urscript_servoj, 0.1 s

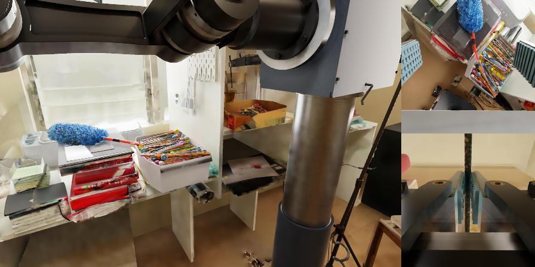R joints -6 51 -105 1 78 90, 674 -282 465, 97 -21 -11, -21 -98 2, 6. L joints -72 0 -106 76 -127 121, 297 493 616, 55 -2 -84, 50 -79 34, 84. Camera -302 599 517, 78 -54 -33, -57 -82 0
servoj([-0.1100, 0.8827, -1.8326, 0.0108, 1.3618, 1.5664]) # right
rq_move(238) # right
servoj([-1.2625, 0.0058, -1.8538, 1.3206, -2.2129, 2.1093]) # left
rq_move(1) # left

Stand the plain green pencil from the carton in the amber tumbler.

servoj([-0.1494, 0.8853, -1.8298, -0.0274, 1.3621, 1.5819]) # right
rq_move(249) # right
